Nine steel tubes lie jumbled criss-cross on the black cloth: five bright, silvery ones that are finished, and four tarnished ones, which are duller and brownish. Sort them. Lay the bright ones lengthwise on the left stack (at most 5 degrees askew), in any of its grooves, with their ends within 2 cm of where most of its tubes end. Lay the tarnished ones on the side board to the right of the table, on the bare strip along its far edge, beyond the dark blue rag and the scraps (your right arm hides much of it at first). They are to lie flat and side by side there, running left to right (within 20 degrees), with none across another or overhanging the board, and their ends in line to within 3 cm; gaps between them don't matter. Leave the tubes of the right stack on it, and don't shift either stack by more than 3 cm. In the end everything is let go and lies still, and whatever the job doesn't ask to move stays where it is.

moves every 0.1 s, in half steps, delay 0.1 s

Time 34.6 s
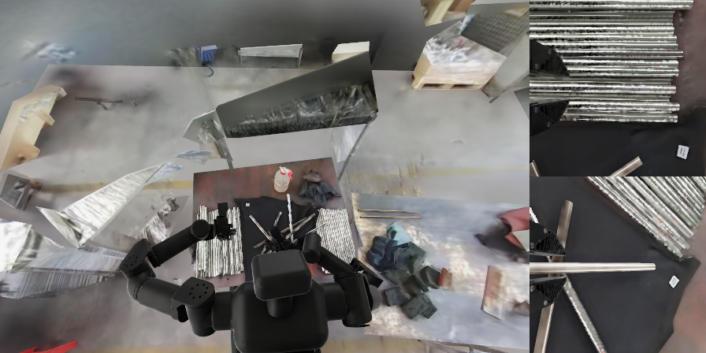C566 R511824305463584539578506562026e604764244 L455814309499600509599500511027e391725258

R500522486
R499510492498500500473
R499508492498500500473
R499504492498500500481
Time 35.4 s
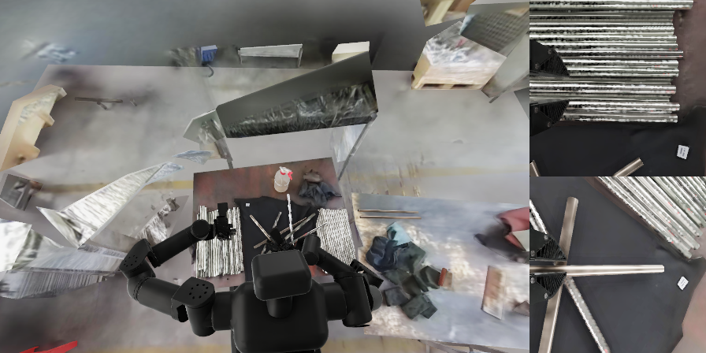C566 R511828304463585538578506562014e604764243 L455814309499600509599500511027e391725258

R497480492
R496456499503500506490
R497438505510500508490
R501432504512500510490
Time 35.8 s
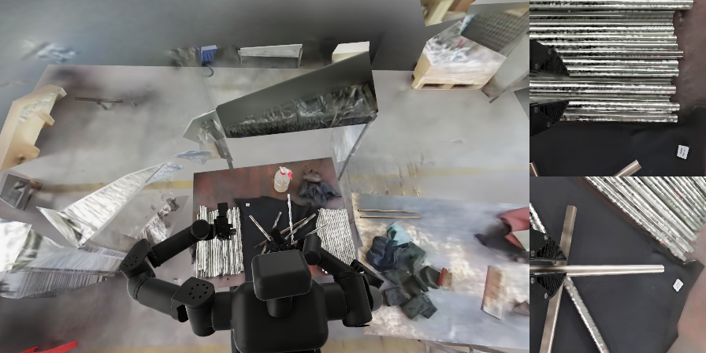C566 R510822303462584539578507563014e605763243 L455814309499600509599500511027e391725258

R500432500512500510490
R500460500507500505490e505498483
R498486498e494504487
hold
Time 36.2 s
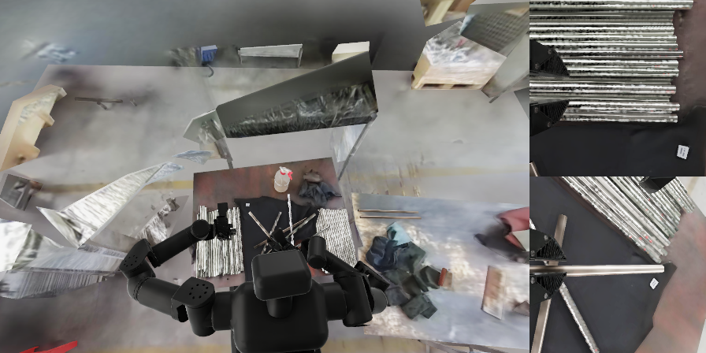C566 R511813303458580544577506563014e608762241 L455814309499600509599500511027e391725258

hold
hold
hold
R526498510500510502490
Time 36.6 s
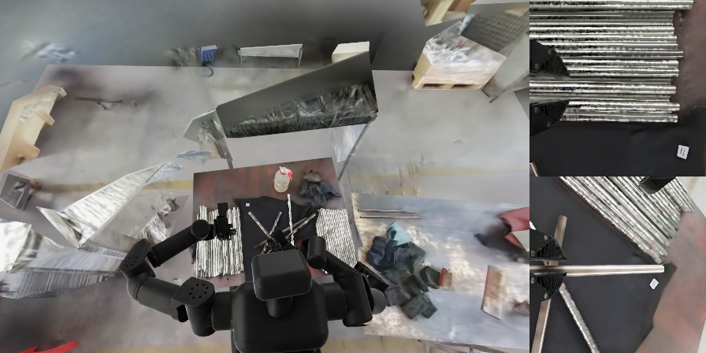C566 R511812303458580544577506563014e608762239 L455814309499600509599500511027e391725258

R554498517500520502490
R596502526498534500490
R617502530498542500490
R630504534498546498490
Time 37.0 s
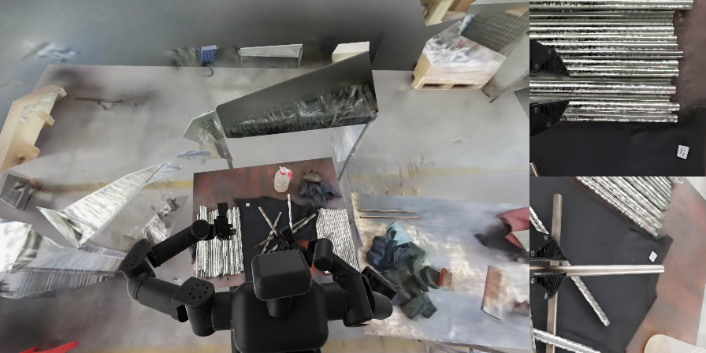C566 R523811307465579550587508548014e613758233 L455814309499600509599500511027e391725258

R627504530498544498490e523470435
R628502532500544500490e513474437
R628502532498546500490
R630502532498546500490
